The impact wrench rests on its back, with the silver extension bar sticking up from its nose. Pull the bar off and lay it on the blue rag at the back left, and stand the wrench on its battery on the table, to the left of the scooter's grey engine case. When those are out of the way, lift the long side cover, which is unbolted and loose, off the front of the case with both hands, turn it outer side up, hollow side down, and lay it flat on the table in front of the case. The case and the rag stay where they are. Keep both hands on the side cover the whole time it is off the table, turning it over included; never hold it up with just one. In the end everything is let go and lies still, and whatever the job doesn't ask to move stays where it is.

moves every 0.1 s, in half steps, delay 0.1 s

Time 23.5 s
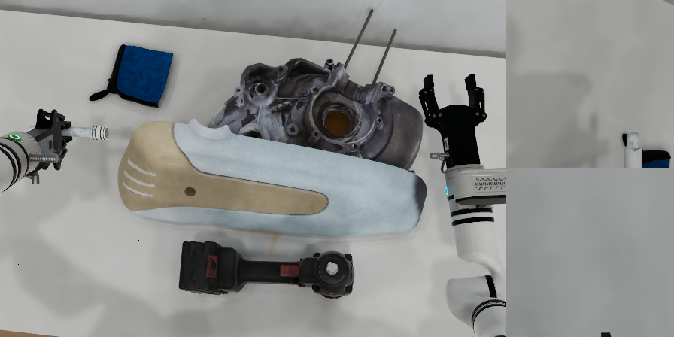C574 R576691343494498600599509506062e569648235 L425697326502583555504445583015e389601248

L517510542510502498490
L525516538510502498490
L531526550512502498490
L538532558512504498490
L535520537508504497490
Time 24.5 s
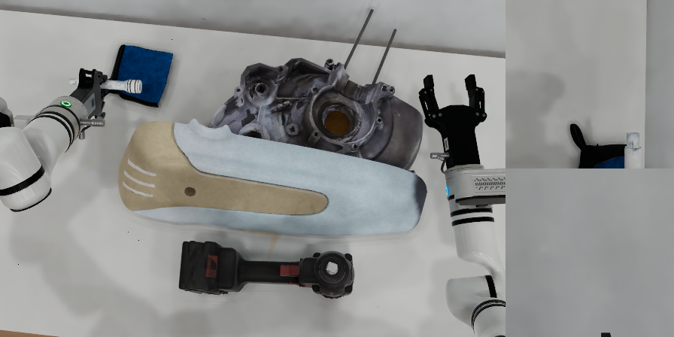C574 R576691343494498600599509506062e569648235 L436708350504572569506431572015e404620255

L524542534504500499490
L527540528
L532536519502504498490
L519534519e548524506
L513534514
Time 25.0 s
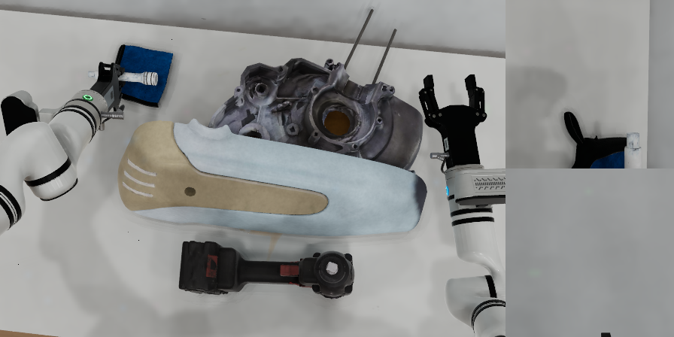C574 R576691343494498600599509506062e569648235 L439717358504570571506429570015e416627258

L518522509
L517516507
L511518506
L509516507
L513514506
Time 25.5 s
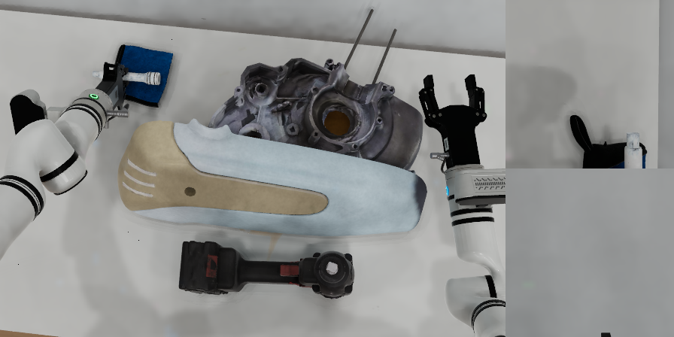C574 R576691343494498600599509506062e569648235 L440722361504570571506429570015e425629260

L511514506
L511514506
L513510504502500500490
L513506504500502498490
L510506500498502498514
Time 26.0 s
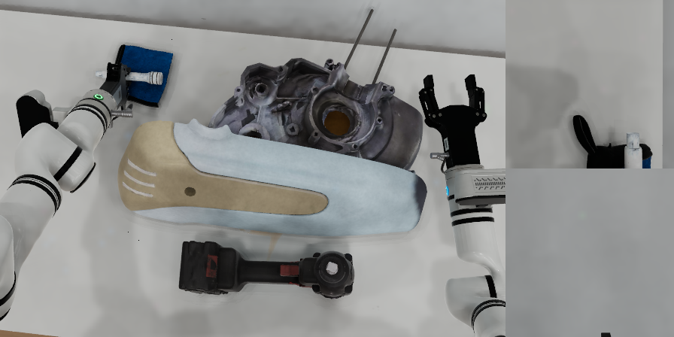C574 R576691343494498600599509506062e569648235 L441724362504570572507428569015e432631261

L505502503499500496510
L505502503499500496507
L504506499
L504506497
L502506498
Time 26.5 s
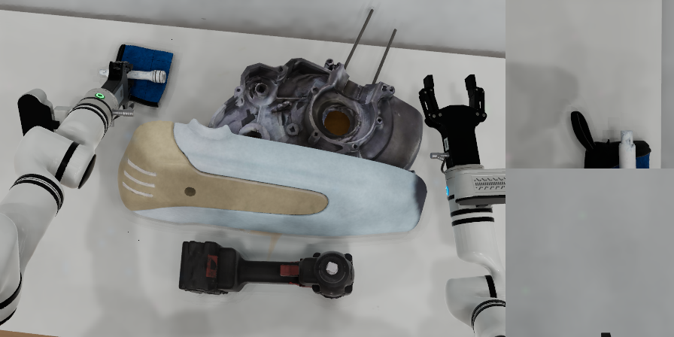C574 R576691343494498600599509506062e569648235 L441724362505569572506428569024e433631260

L502504500
L500504500
L500504500
hold
hold
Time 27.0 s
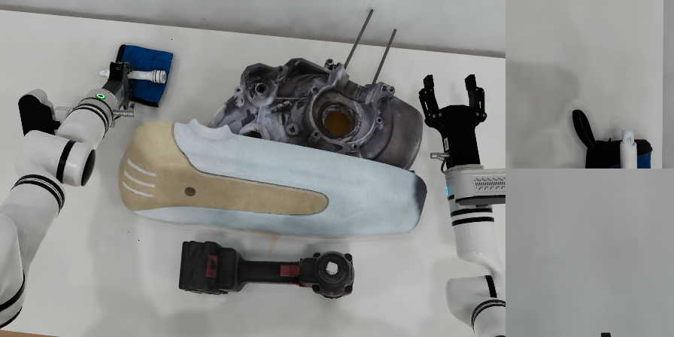C574 R576691343494498600599509506062e569648235 L441724362505569572505428569023e434631260

hold
hold
hold
hold
hold
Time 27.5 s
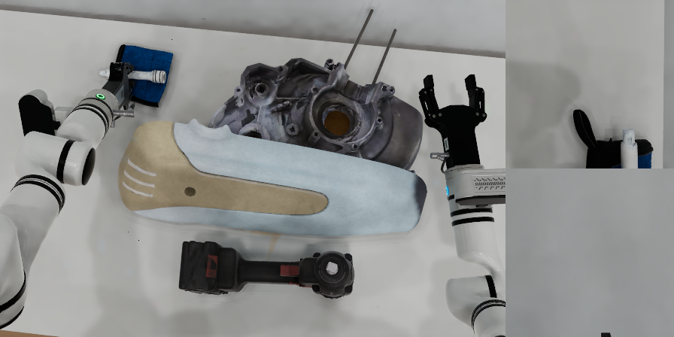C574 R576691343494498600599509506062e569648235 L441724362505570572505428569023e434631260

hold
hold
hold
L503492495495502497500
L506500477491504497500
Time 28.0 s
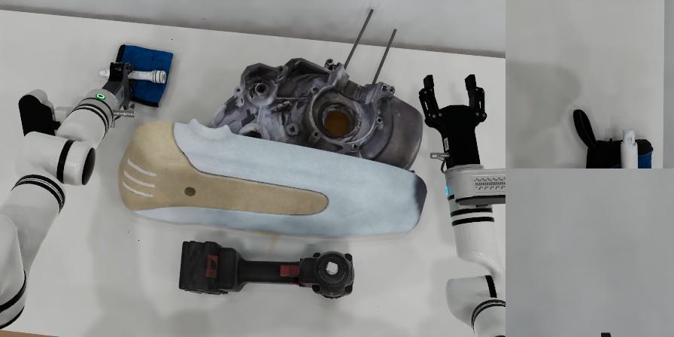C574 R576691343494498600599509506062e569648235 L443724361507571570504429571023e432631260

L491486483501500504500
L476474502510498511500e450512478
L479444497512500510500e423510466
L482410475508504511531e388490460
L473388460504510513531
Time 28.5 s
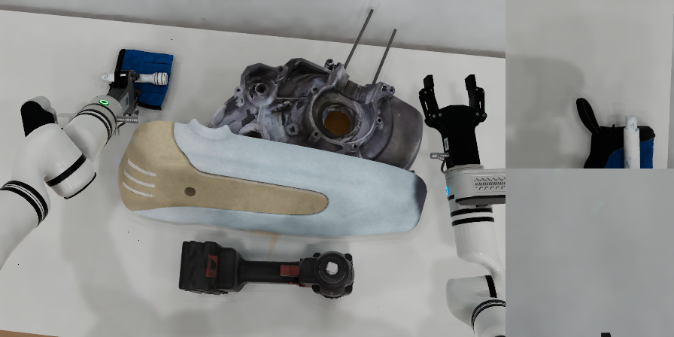C574 R576691343494498600599509506062e569648235 L446717355507571570506430571033e419628258

L473406458497516519520
L486428464492524524500
L501434471490530526500
L506430475492530524500
L506430475492528524500
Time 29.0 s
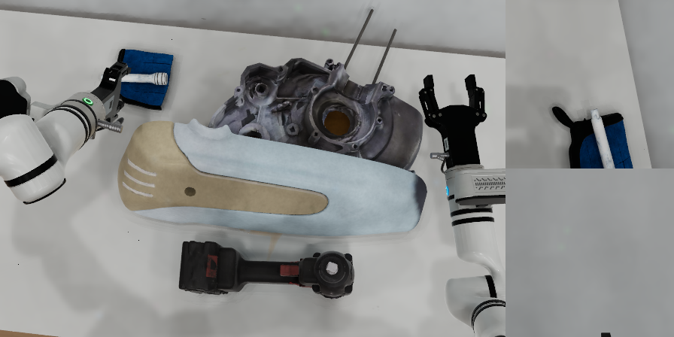C574 R576691343494498600599509506062e569648235 L445699344508578563534439572053e403613258

L508434472492528524500
L512436474492530524500
L511440472492530524500
L515446471491532522500
L519452468491532520500
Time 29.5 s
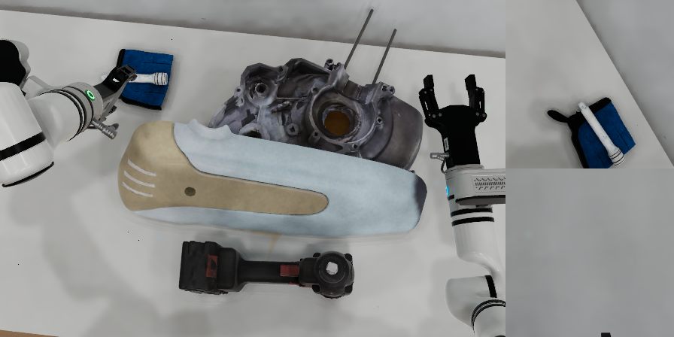C574 R576691343494498600599509506062e569648235 L449685335507585553565456562053e403597262

L521460466493532519500
L524466463495534517500
L526476461494534515500
L528480463494534515500
L532486460494536513500
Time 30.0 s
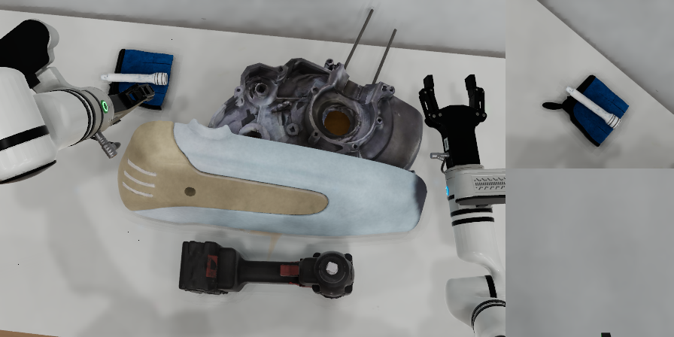C574 R576691343494498600599509506062e569648235 L456679325508589544587472541053e405588263

L534490460494538511500
L531494458494536513500
L534494460494536513500
L538494459494538511500
L537496455494536511500
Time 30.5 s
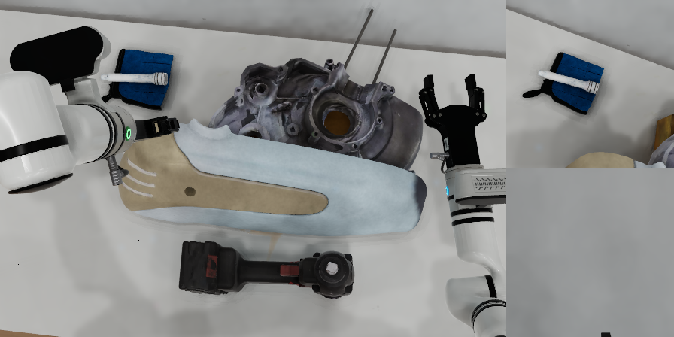C574 R576691343494498600599509506062e569648235 L465677314512593536598484510053e409584265

L537496455494536511500
L539496455494538511500
L537496457494536511500
L539496457492536512500
L539496457492538512500
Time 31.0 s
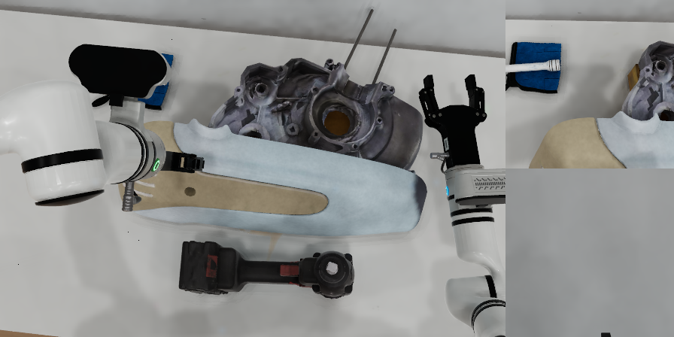C574 R576691343494498600599509506062e569648235 L474676302511596525597494478053e416581268

L541496457493538509500
L541494457495536509500
L542494458494536511500
L543494456494538511500
L543494456493538509500
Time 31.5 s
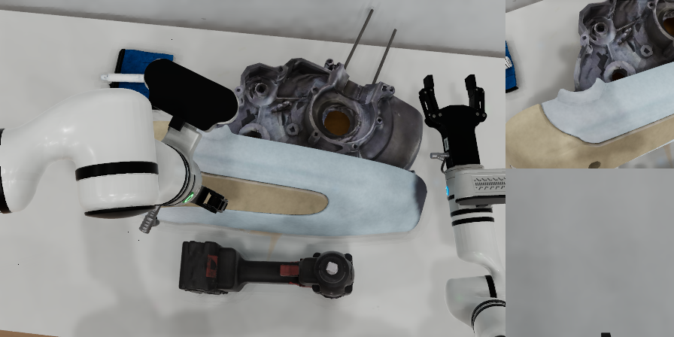C574 R576691343494498600599509506062e569648235 L483675291508598516585502447053e426580271

L541496457493538509500
L542496458494536511500
L542500458493538509500
L544504460493538507500
L540508463495538507500
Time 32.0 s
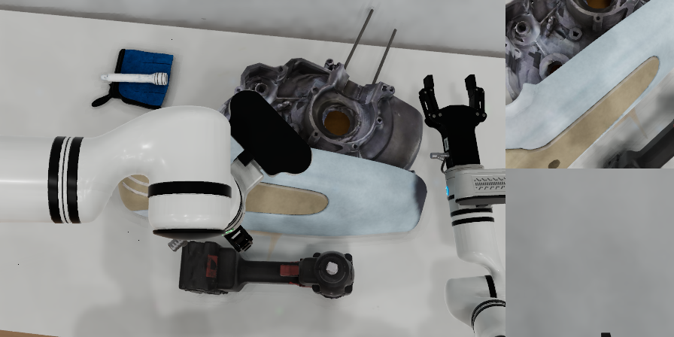C574 R576691343494498600599509506062e569648235 L492675280502600508561505421053e438581272

L542510462495538505500e550502498
L527508477496522503500
L522510484496518501500
L522512484496524501500
L525514480496524501500
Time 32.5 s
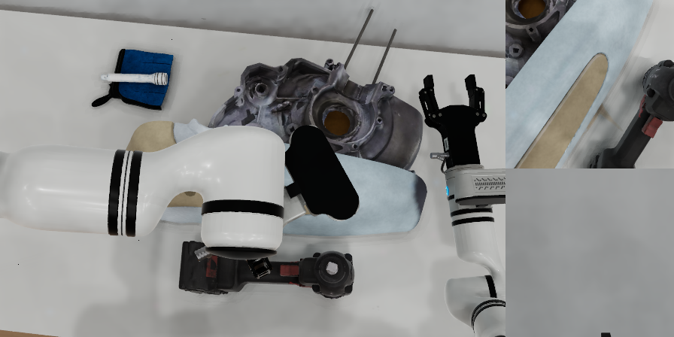C574 R576691343494498600599509506062e569648235 L499678274501600503539503408053e447582272

L516508489498512500500
L513506492498510500500
L513506494500512500500
L515508491498512500500
L515508493498512500500
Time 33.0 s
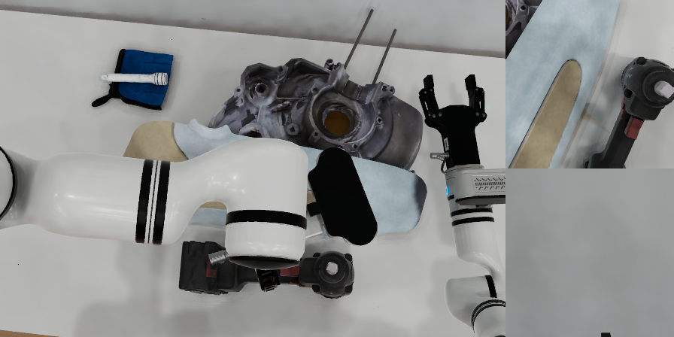C574 R576691343494498600599509506062e569648235 L501680271500600502529501404053e450584272

L513508494498510500500
L513506492500510498500
L511504494500508498500
L508502499
L506500501
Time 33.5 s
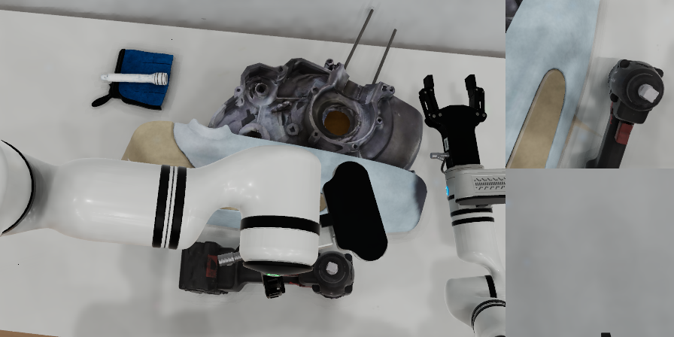C574 R576691343494498600599509506062e569648235 L504681269500600500520500402053e453585272

L504500501
L504500501
L504500501
L504500501
L502500502
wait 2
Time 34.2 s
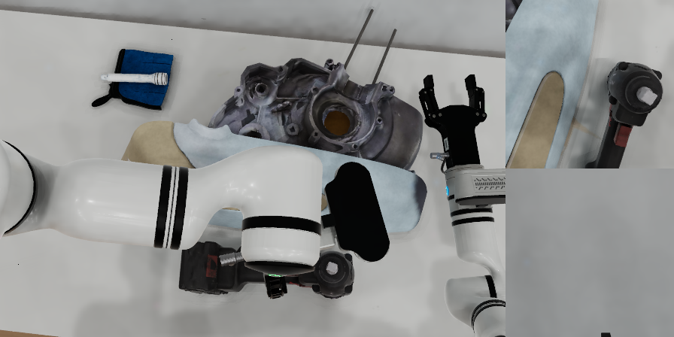C574 R576691343494498600599509506062e569648235 L504681269501600500520500402053e453587272

hold
L500524502500508500500
L500548502500518500500
L497568496498522502500
L501574494498524500500
L501568492498522500500
L501568492498516500500
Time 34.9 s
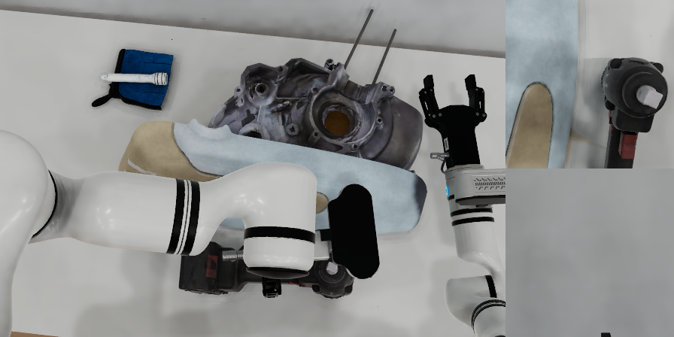C574 R576691343494498600599509506062e569648235 L505694270501600501503501400053e454594272

L501572496500512500500
L499572494498512500500
L501572492498506500500
L499574494
L499564492
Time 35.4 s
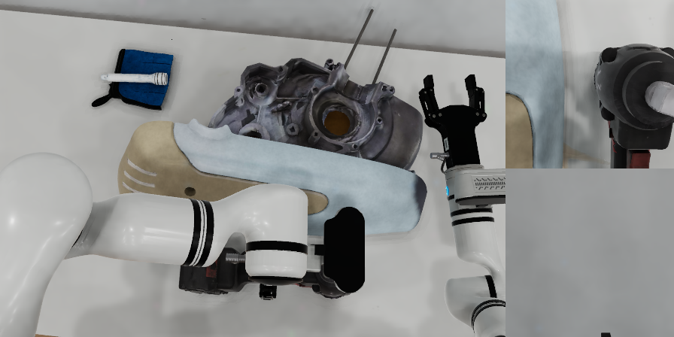C574 R576691343494498600599509506062e569648235 L505713270501600501494501400053e457605270

L499552492
L501530494498502500460
L499512496498502500460
L500502498500500500460
L499502496500498500467
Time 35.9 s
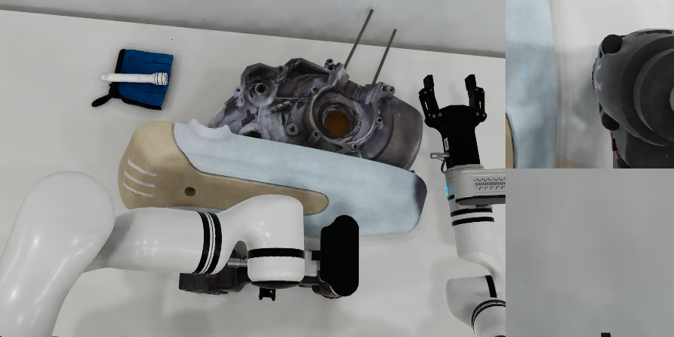C574 R576691343494498600599509506062e569648235 L505720270500600501493501400034e458610268

L499502496498498500467
L497502496498500500467
L499486496
L499472496
L500460502e487484508
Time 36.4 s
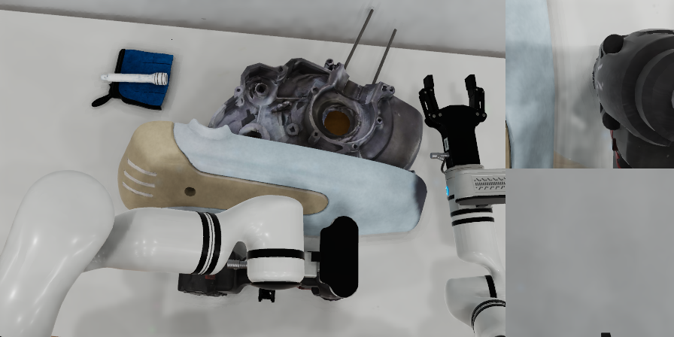C574 R576691343494498600599509506062e569648235 L504718267499600499493499400033e457609269

L506454513e487482508
L504456512
L501456508
L507470507
L508484509
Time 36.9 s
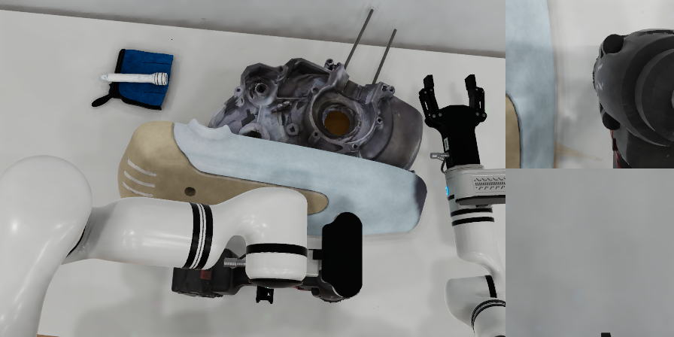C574 R576691343494498600599509506062e569648235 L504710268500600499493499400033e456605270

L505492507
L505492505
L505494505
L505494505
L505494505
L503496504
hold
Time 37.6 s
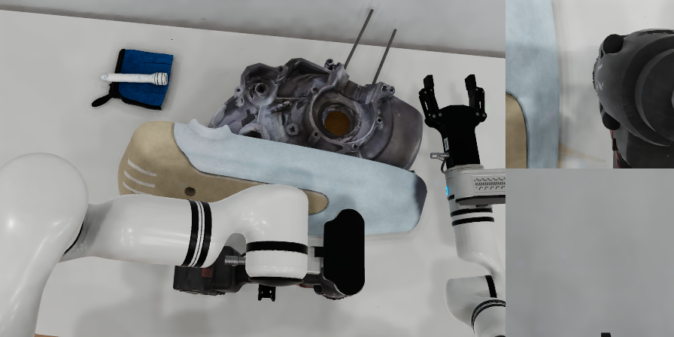C574 R576691343494498600599509506062e569648235 L504709269500600500494500400033e454604271

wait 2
L494492499500498490490
L487486496501494482490
L473480496502490473490
L463476498503490467490
L461472496500490464490
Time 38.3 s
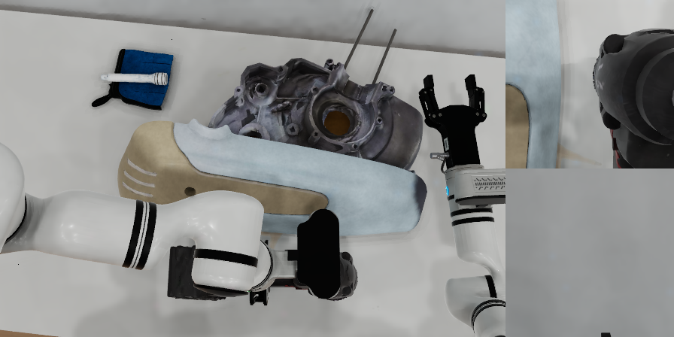C574 R576691343494498600599509506062e569648235 L501705267519598501498502400033e437603271

L463472498500488464490
L463474496502486463490
L464474492502488461490
L456474493500484464490
L449474500500480465490
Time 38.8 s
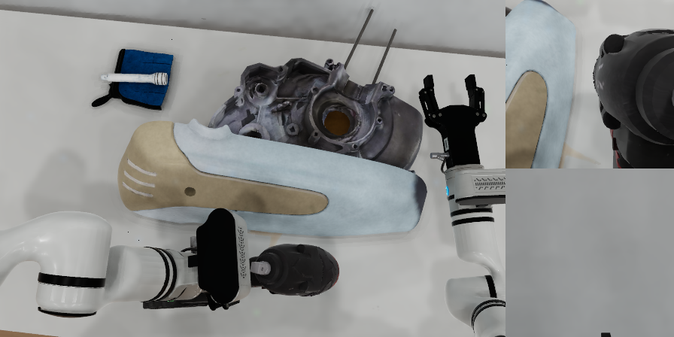C574 R576691343494498600599509506062e569648235 L492698266548588506509502400033e404604260

L439480510503476471490
L438484515504472475490e414492397
L453490510503480481490
L460488515504480485490
L459484521504478485490
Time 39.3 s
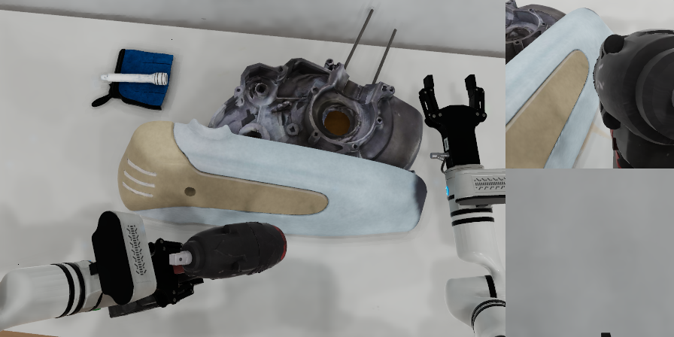C574 R576691343494498600599509506062e569648235 L476696271558579520529503404033e384601240

L451488522504476487490
L449490525506476487490e475490437
L447490525506476487490
L452488526506476487490
L450486531508476487490
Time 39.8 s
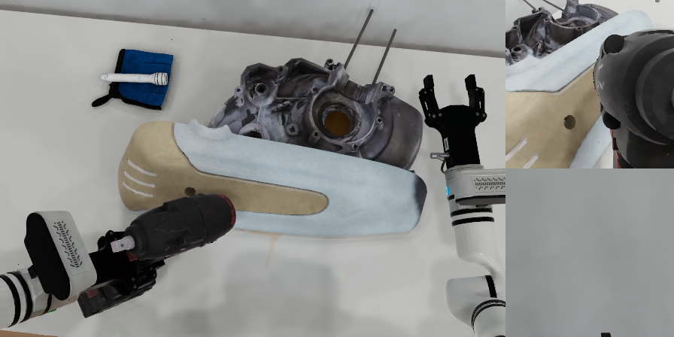C574 R576691343494498600599509506062e569648235 L459696277557575535549504413033e378598226

L450486531508474487490
L452486530508476487490
L452486530508476487490
L453484534510476486490
L457484536510476486490
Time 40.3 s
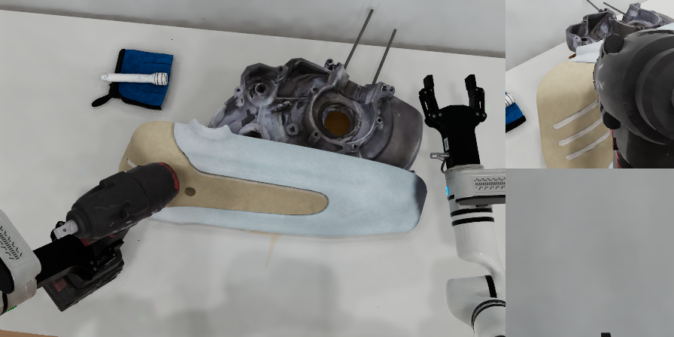C574 R576691343494498600599509506062e569648235 L445696283552570549565504424033e376597217

L460484541512476486490
L463482547513474484490
L469480544512478486490
L471480547514478486490
L469480558517476483490
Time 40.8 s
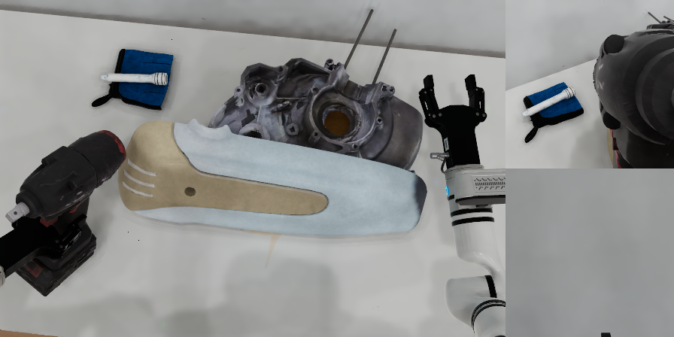C574 R576691343494498600599509506062e569648235 L429696293543563565581504442033e376602210

L477478555518480485490
L483478558520480485490
L485474567524478484490
L488472563522480486490
L499474565524482486490
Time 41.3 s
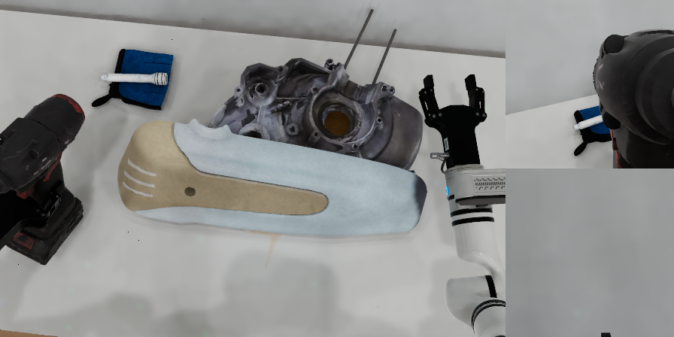C574 R576691343494498600599509506062e569648235 L420696306534551579591504459033e379613207

L502474575526482485490
L503470568526484485490
L510464573528486485490
L508464584530484487490
L507462578529484489490
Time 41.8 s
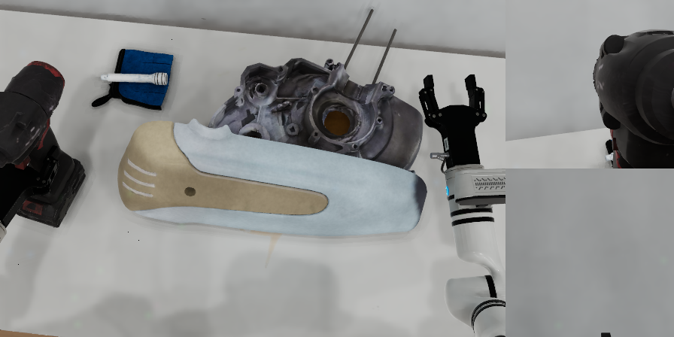C574 R576691343494498600599509506062e569648235 L416696321524537590596504473033e386627209

L513470575530486487490
L511482577532484486490
L515482554523490490490
L527492530515498493490
L516500522515500495490
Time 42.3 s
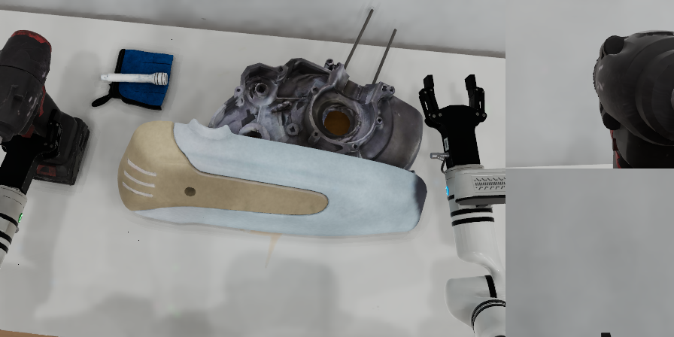C574 R576691343494498600599509506062e569648235 L416698334515523596599501484033e397639217

L511514514512500496490
L520516509508502499490
L523514502504504499521
L520512497500504498521
L519510495498502498518
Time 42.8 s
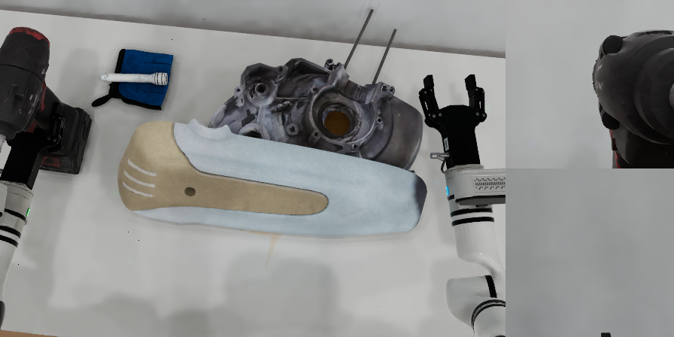C574 R576691343494498600599509506062e569648235 L416699337515516598599501484050e402643223

L511512492
L507512491
L505512491
L505510493
L501506467498502500509
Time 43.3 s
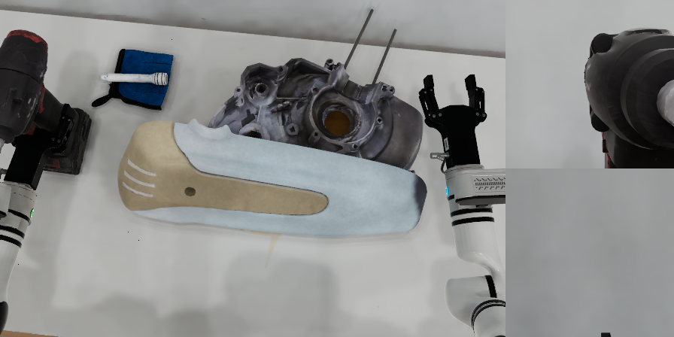C574 R576691343494498600599509506062e569648235 L417700336515517597599500484053e401643220

L494502440500502500509
L485496423500500500506
L483492424
L482490428
L485496450
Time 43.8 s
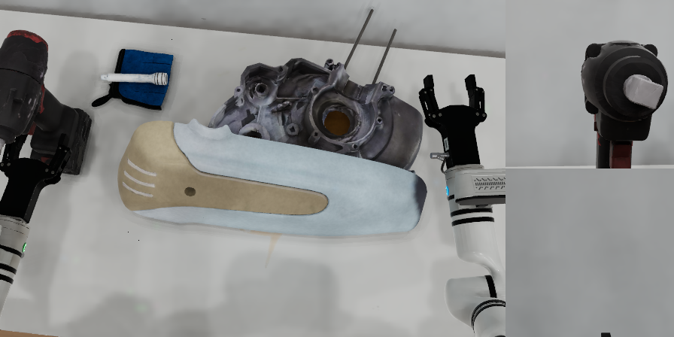C574 R576691343494498600599509506062e569648235 L415699320516516597599499484061e398641210

L489494457
L493492461
L491496461
L493496469
L496496474e488486488
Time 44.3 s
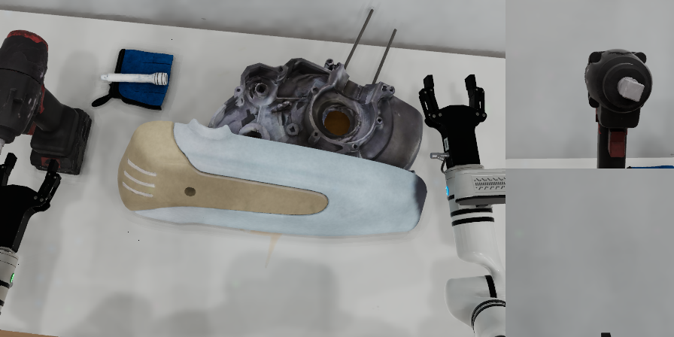C574 R576691343494498600599509506062e569648235 L413698311516517597599499484061e395638202

L497496480e488488492
L493494485
L495494485
L497498484
L497498484
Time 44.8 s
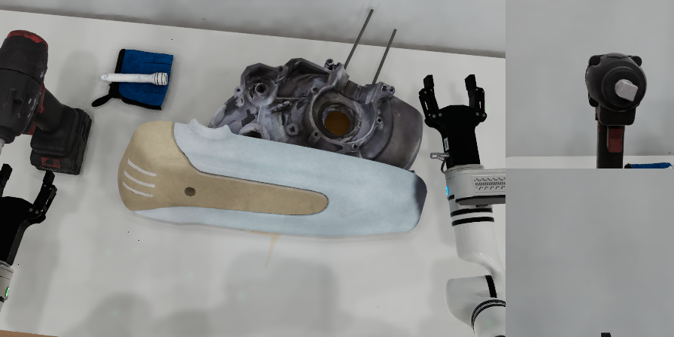C574 R576691343494498600599509506062e569648235 L412697307515517597599499484061e394636200

L498498488
L499498494
hold
hold
hold
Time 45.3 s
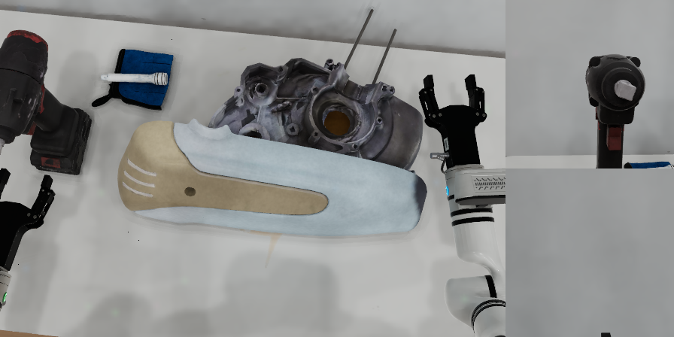C574 R576691343494498600599509506062e570647236 L412696306516517597599500484061e394636198

R501502492499496494500 L503504495500498512500
R503502483498494488500 L507508493501496520500
R509504472495492483500 L509512492502492526500
R511504468492490479500e567438550 L511514492503488532500
R517490471494488477500 L514516489503488532500
R517492469496486474500 L516518489503488532500
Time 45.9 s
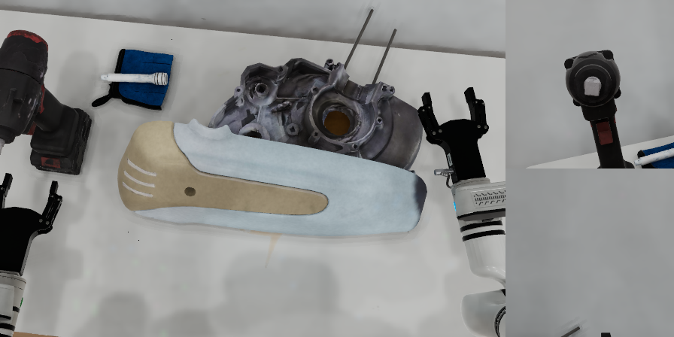C574 R577692336486503599599494515062e579640241 L414699303505517598595529490061e401640193

R514500465494486475500 L514516489503488532500
R512502465494486475500 L514516489503488532500
R510500466494486477500 L514514489504490534500
R510502464494488477500 L517512491504492534500
R510504464494488475500 L515510491502494536500
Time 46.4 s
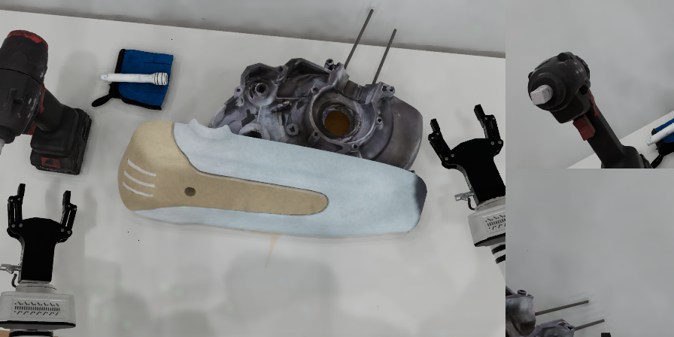C574 R579694327475514596592474528062e587632244 L418703301492514599581559498061e414647190

R508504466494486475500 L515510491502496536500
R507502468496486474500 L517508491500498535500
R507504466496486474500 L517506495498500537500
R504506465494486477500 L517502495496504535500e505504505
R505506467494486477500 L515504493494506536500e494498501
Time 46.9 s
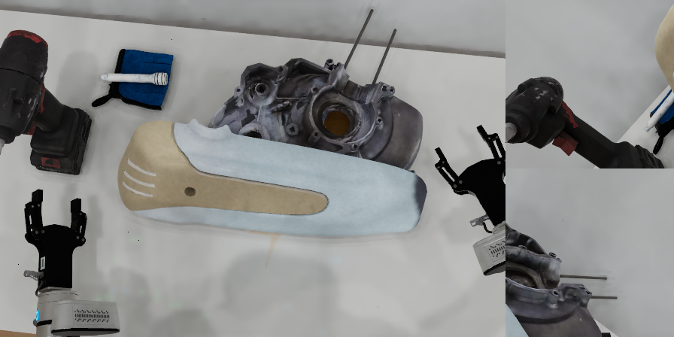C574 R580696317468525591580455541062e591625246 L423706298488512599555583496061e421650190

R505508467494486477500 L513498496493512534500
R505508467494488475500 L515496495491514532500
R503508467494488475500 L515496493487516533500
R501508467494486477500 L515496493485518531500
R501510467494486477500 L511494494483520529500
